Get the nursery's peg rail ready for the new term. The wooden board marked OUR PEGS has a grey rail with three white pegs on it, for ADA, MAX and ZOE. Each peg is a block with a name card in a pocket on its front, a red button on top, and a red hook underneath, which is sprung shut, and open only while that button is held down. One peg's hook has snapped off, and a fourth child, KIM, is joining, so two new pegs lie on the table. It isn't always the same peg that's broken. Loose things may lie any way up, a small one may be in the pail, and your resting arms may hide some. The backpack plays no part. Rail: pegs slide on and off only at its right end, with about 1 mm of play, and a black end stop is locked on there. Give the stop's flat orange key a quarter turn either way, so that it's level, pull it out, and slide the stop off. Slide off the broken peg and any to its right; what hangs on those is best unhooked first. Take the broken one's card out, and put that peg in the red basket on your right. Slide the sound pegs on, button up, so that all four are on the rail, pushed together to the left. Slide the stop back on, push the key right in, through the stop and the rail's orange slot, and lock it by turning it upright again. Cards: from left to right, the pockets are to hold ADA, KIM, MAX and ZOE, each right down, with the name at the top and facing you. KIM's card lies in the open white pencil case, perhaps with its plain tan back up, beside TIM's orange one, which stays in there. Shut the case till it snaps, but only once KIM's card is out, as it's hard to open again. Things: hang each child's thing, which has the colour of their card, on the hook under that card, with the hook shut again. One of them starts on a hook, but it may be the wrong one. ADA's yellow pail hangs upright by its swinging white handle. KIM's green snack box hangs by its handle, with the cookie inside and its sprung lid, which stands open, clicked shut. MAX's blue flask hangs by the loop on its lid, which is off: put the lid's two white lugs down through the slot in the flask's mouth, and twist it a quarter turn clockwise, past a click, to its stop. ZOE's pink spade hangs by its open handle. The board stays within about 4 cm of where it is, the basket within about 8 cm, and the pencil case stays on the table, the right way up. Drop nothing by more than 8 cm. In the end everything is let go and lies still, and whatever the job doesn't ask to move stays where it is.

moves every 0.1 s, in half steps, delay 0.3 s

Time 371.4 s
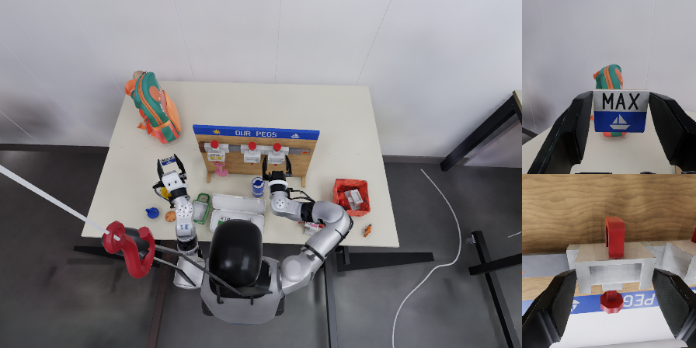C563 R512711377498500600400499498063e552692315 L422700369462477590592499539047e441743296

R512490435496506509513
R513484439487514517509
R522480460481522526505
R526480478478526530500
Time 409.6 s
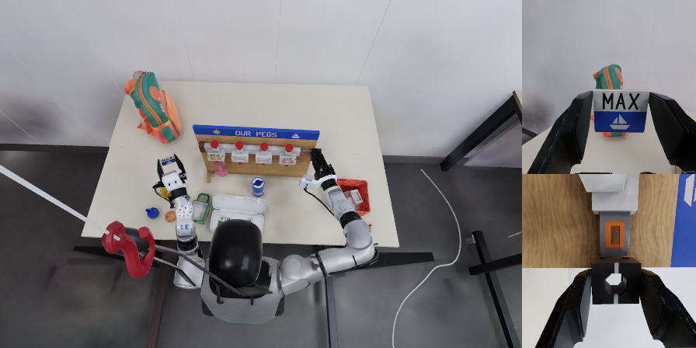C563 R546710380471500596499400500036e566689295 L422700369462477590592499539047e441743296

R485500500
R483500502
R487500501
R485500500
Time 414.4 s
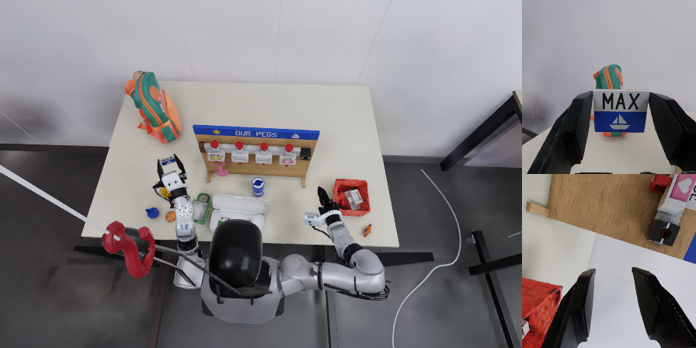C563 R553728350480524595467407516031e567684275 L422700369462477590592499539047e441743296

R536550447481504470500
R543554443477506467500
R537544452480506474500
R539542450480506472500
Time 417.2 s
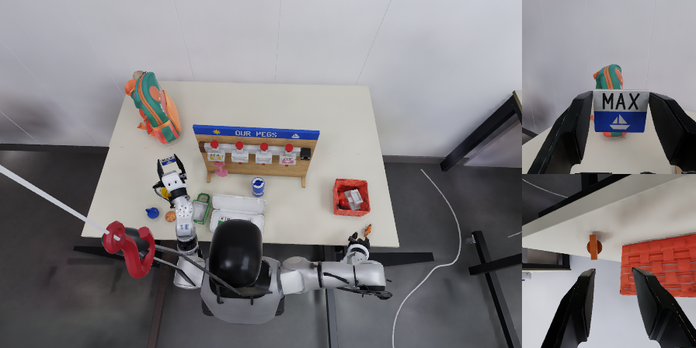C563 R592754320541559570415497553031e568686276 L422700369462477590592499539047e441743296

R508508475492504498500
R508508475492504498500
R505506479494502499500
R504504484
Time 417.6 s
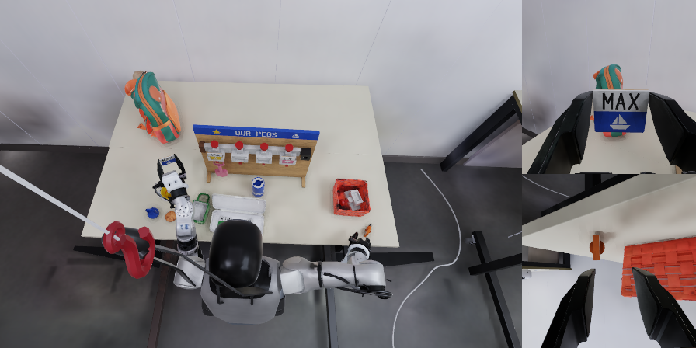C563 R592755320542559569415499553031e568686276 L422700369462477590592499539047e441743296

R504502491
R503500497
hold
hold
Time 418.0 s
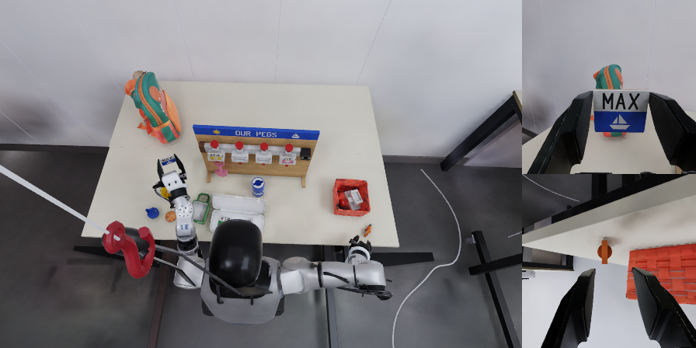C563 R593756317544560567416501554031e568686276 L422700369462477590592499539047e441743296

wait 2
R514510510
R524518520498502500500
R531522524
R525518525
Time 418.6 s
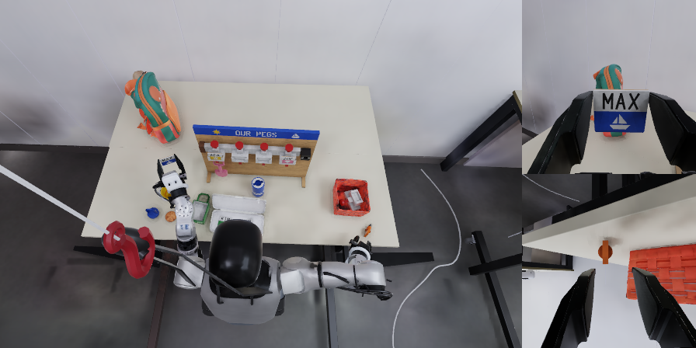C563 R593756317543560567416501554031e568687277 L422700369462477590592499539047e441743296

R521514522
R515510520
R510508519
R508508518
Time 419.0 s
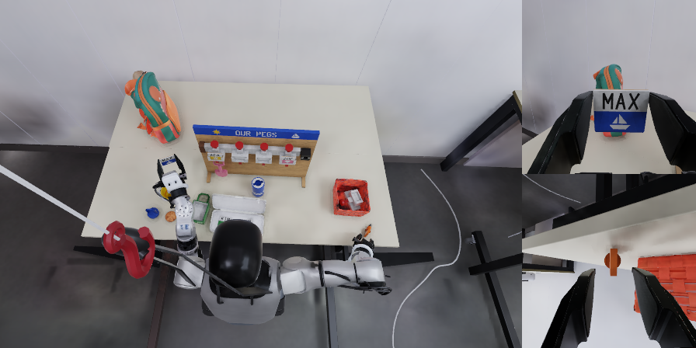C563 R598759320544561566416502554031e569689279 L422700369462477590592499539047e441743296

R508508518
R508508518
R506506518
R503502513
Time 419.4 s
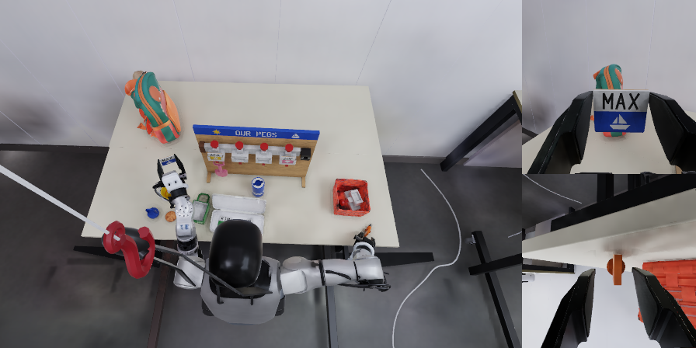C563 R600762322544561565416503554031e569691281 L422700369462477590592499539047e441743296

R501500511
R498498508503502503468
R498498508503502503468
R498498508501500502483
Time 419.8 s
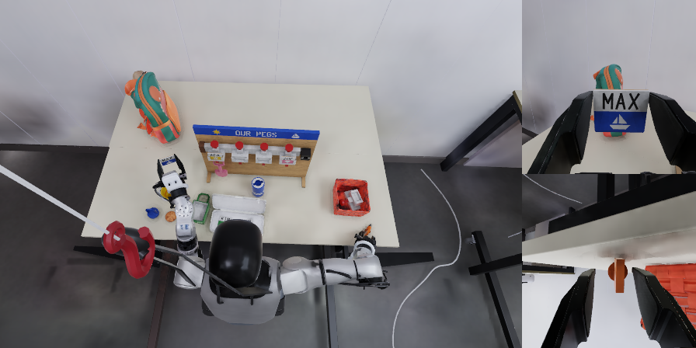C563 R601763323544561565416503554031e570693282 L422700369462477590592499539047e441743296

R498498508502500500494
R499498506502500500494
R499498504502500500494
hold
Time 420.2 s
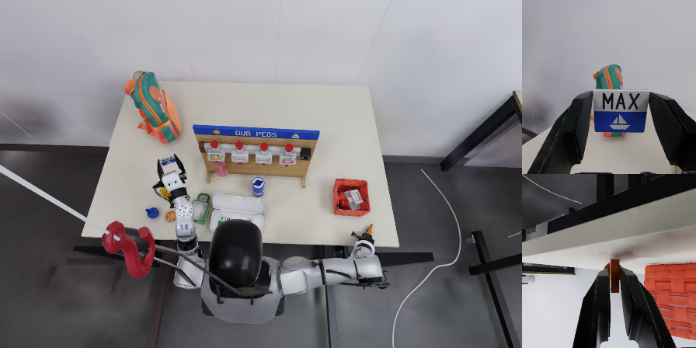C563 R600763324544561565416501555006e570693282 L422700369462477590592499539047e441743296

hold
hold
hold
R502460499
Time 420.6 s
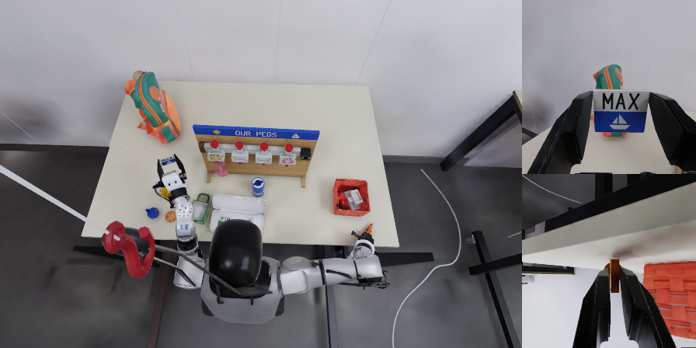C563 R601762324544561566417501555006e569690280 L422700369462477590592499539047e441743296

R505420497501498502494
R518394486504492516494
R524398479505486530494
R525400482507486539494
R521398491510488544494
R506404501513490547494
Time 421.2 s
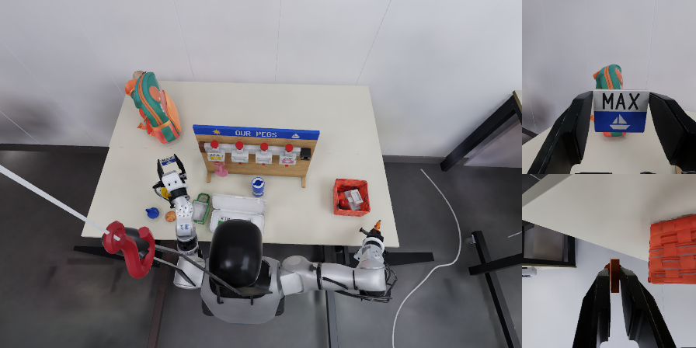C563 R604745323538561570415494552006e566682273 L422700369462477590592499539047e441743296

R500408506515490545494
R486418513515492545494
R474430520513492545494
R460444527513494545494
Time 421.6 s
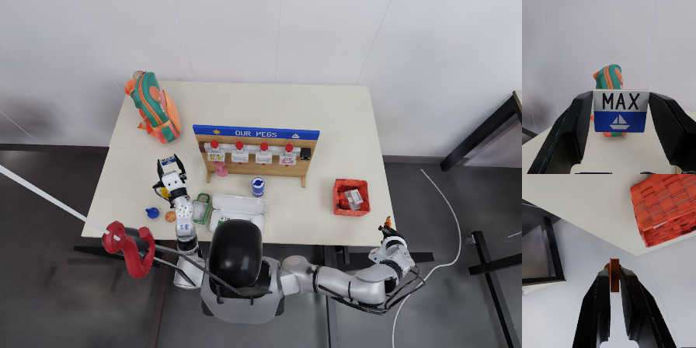C563 R606731322519564574416471546006e564677269 L422700369462477590592499539047e441743296

R453448531513494545494
R448452534513494545494
R448454532513494545494
R449452530516496543494
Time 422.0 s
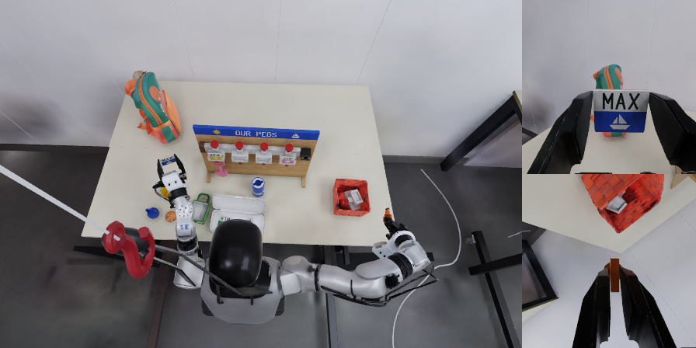C563 R600719326496559581427443538006e565679273 L422700369462477590592499539047e441743296

R449452530516498543494
R441456537518498544494
R436460541519496546494
R426468547520496542494
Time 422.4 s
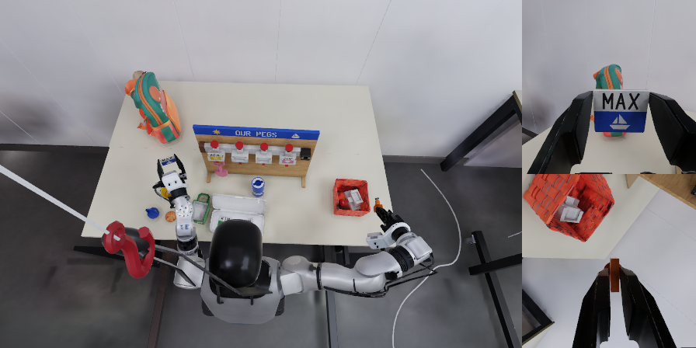C563 R591712332479549584444423531006e566681276 L422700369462477590592499539047e441743296

R425482545517498537494
R425484545518498534494
R428492548517500531494
R428494548517500529494
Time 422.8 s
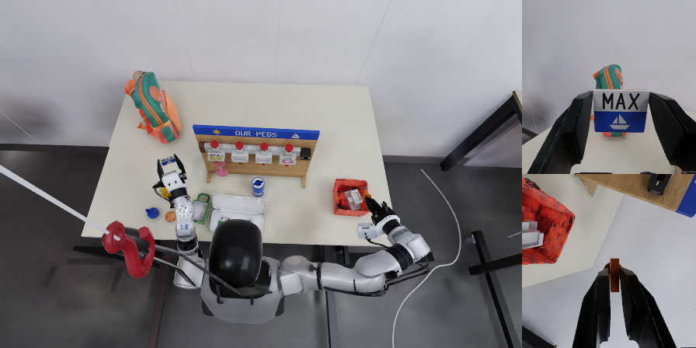C563 R581708338469537587461411524006e566681276 L422700369462477590592499539047e441743296

R428496548518502527494
R448494534514502520494
R448496534514502516494
R443496539514502516494
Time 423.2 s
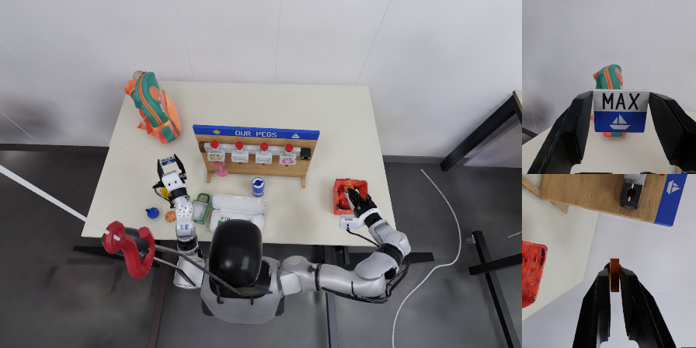C563 R567708346462522590479403514006e565679274 L422700369462477590592499539047e441743296

R431498544516500518494
R444498535513500516494
R453494529512500511494
R458492527512500509494
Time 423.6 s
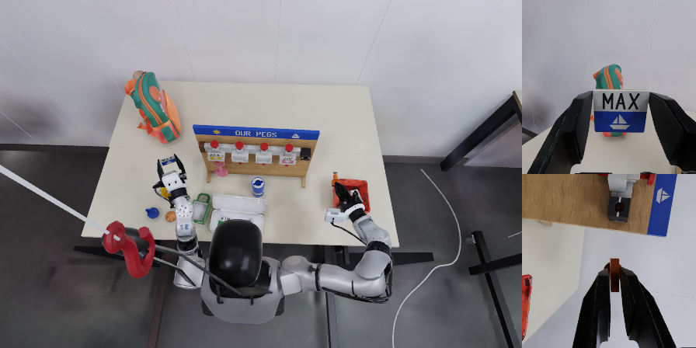C563 R557709352462512592488401508006e566680274 L422700369462477590592499539047e441743296

R458492527512498509494
R464490522510500509494
R468488519511498507494
R473486516509498506494
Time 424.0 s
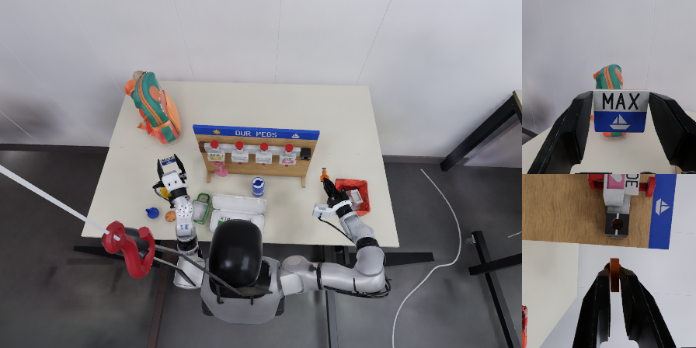C563 R551711356462507592494400505006e567682277 L422700369462477590592499539047e441743296

R476488514509498506494
R476486513509498506494
R476486513509498506494
R474486512507496506494
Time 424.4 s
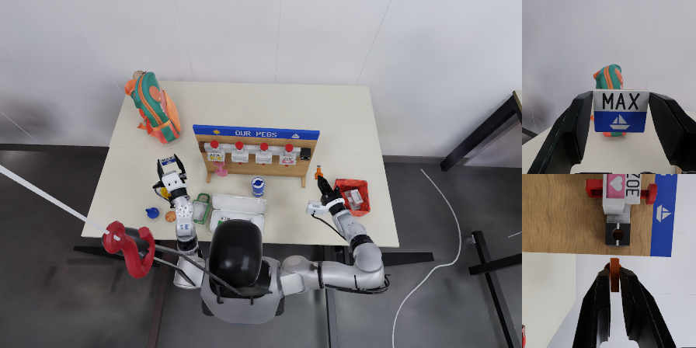C563 R548712359463504593496400502006e568684279 L422700369462477590592499539047e441743296

R479484509507496504494
R484482506507498504494
R486482505506498501494
R488482505505496503494
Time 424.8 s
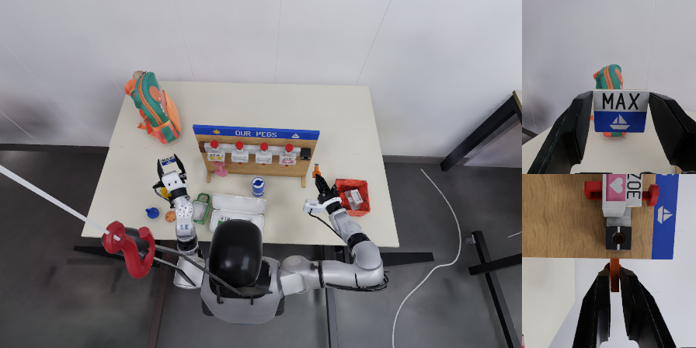C563 R546713360464502593497400501006e568685280 L422700369462477590592499539047e441743296

R489484503505496503494
R487484503505496503494
R493488502
R495490503
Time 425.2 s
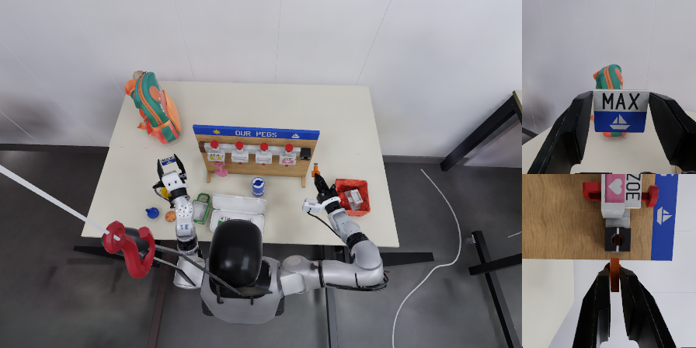C563 R545712361464501593498400500006e568685281 L422700369462477590592499539047e441743296

R496496501
hold
hold
hold
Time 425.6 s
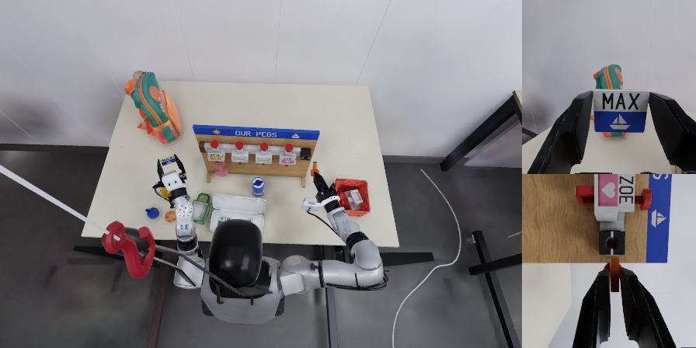C563 R544710361463499593499400498006e568686281 L422700369462477590592499539047e441743296

R487500503
R478500505
R476500506
R485502502
R487500503499500498494
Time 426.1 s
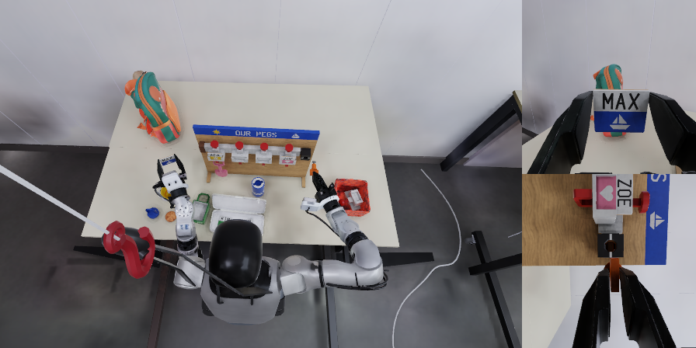C563 R542710361462498593499400498006e568686281 L422700369462477590592499539047e441743296

R487500503
R484500504
R484502504
R484502504
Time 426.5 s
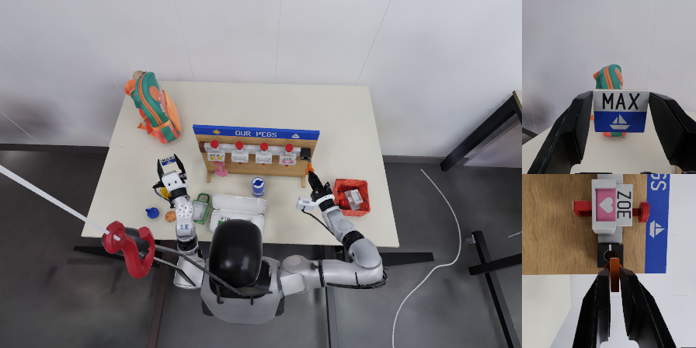C563 R540710362463498593499400498006e568686282 L422700369462477590592499539047e441743296

R489502503
R494500500
hold
hold
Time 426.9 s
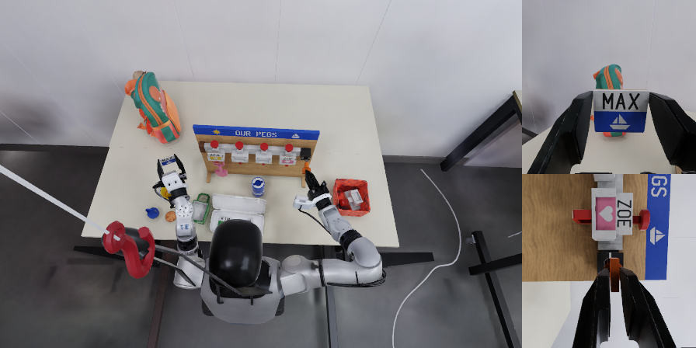C563 R537710363462499593499400498006e568687283 L422700369462477590592499539047e441743296

hold
hold
R497500505498498500494
R494500509
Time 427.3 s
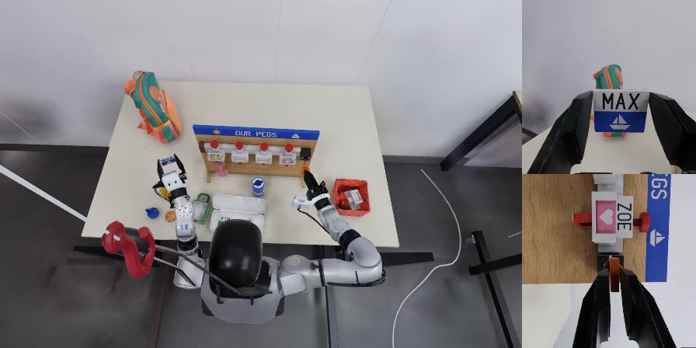C563 R537710363462499593499400498006e568687283 L422700369462477590592499539047e441743296

R495500511
R499502512
R503500513
R503500513
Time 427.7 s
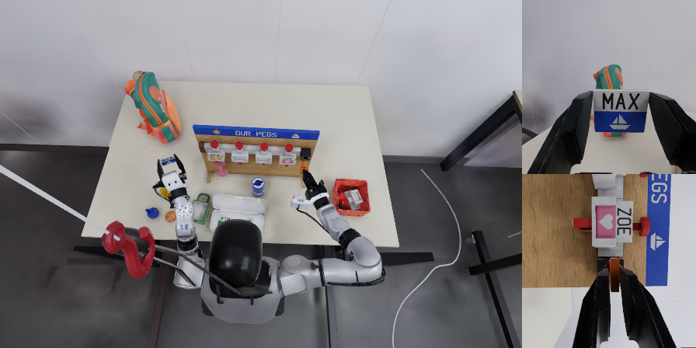C563 R535710363461500592499400499006e568687284 L422700369462477590592499539047e441743296

R505500514
R502500517
R500500500500500500494
R500500500
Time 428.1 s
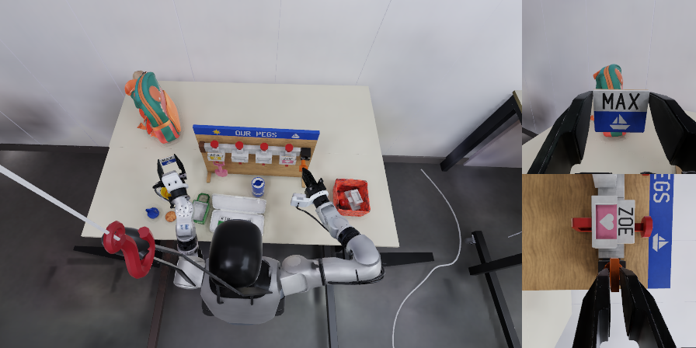C563 R535710365460500592499400499006e568688285 L422700369462477590592499539047e441743296

hold
hold
hold
R499500498
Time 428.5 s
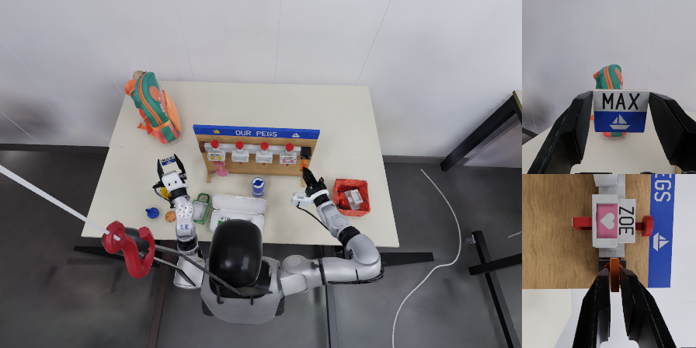C563 R536710365461500592499400499006e568688285 L422700369462477590592499539047e441743296

R500502494
R502502492
R508502494
R510502494
R510504494
R507504496
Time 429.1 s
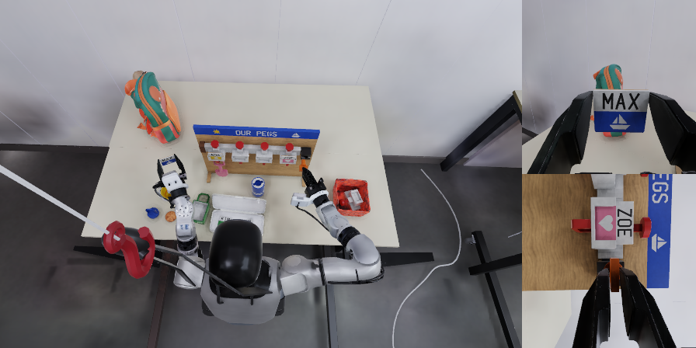C563 R535710365461499592499400499006e568688285 L422700369462477590592499539047e441743296

R505504497
R507504498
R507504498
R507504498
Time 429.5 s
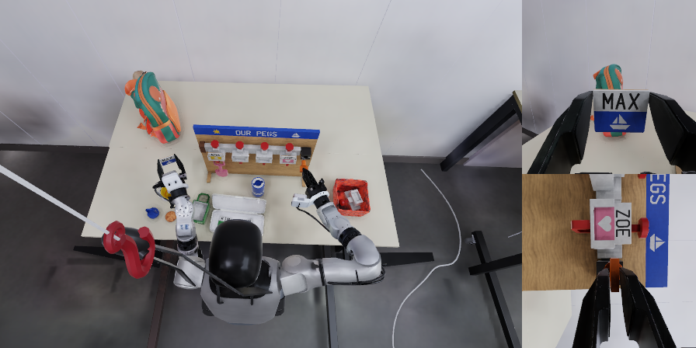C563 R535710364460499592500400499006e568688284 L422700369462477590592499539047e441743296

R504504499
hold
hold
hold
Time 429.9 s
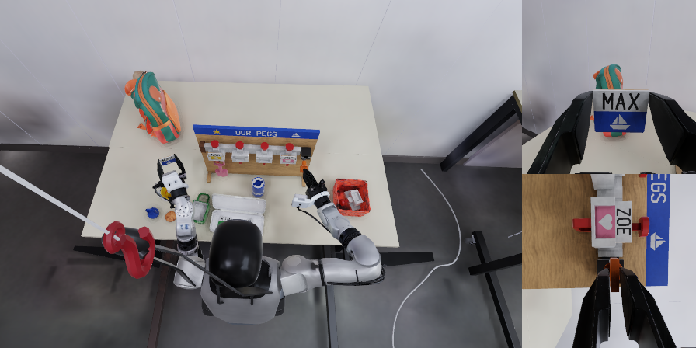C563 R536710364460499592500400499006e568688284 L422700369462477590592499539047e441743296

hold
R500500502502500499494
R499500504
R500500508
R498500510
R497500512
R495498511
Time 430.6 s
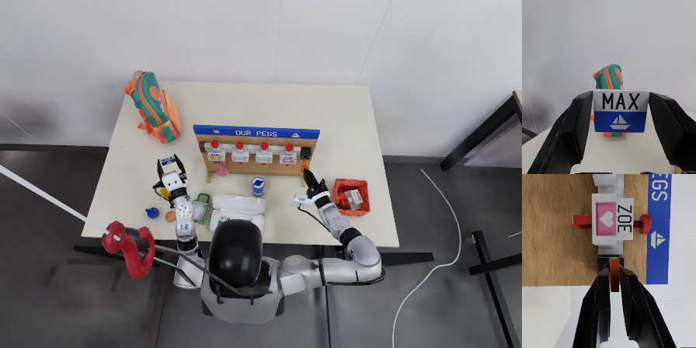C563 R537710364461499592499400498006e568688284 L422700369462477590592499539047e441743296

R497496514
R496494516
R493496519
R493494519
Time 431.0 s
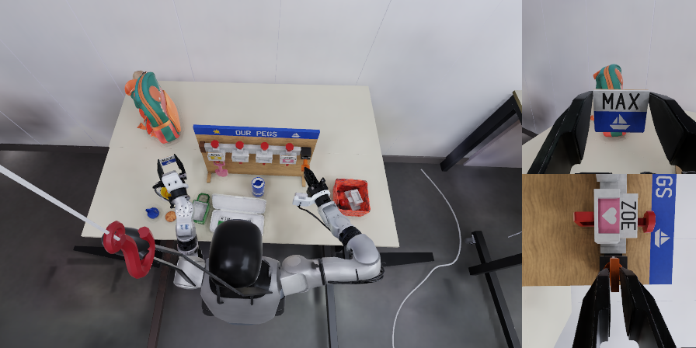C563 R537711366461499592499400499006e568689285 L422700369462477590592499539047e441743296

R498494516
R501496511
R500496506
R499496504
